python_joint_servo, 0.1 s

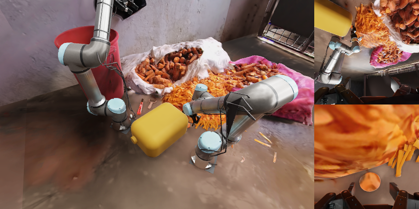R joints -37 -80 -146 -50 104 -113, 218 -148 31, -25 7 -97, -26 -97 0, 75. L joints 106 -94 48 -35 -148 101, 327 318 713, 15 -84 -53, 98 17 0, 87. Camera -554 -269 980, 63 32 -71, 45 -89 0
right.servo_j([-0.652, -1.388, -2.556, -0.868, 1.815, -1.973])
right.gripper.move(0.075)
left.servo_j([1.846, -1.647, 0.844, -0.608, -2.576, 1.762])
left.gripper.move(0.087)

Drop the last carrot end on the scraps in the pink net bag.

right.servo_j([-0.624, -1.382, -2.567, -0.851, 1.792, -1.958])
right.gripper.move(0.088)
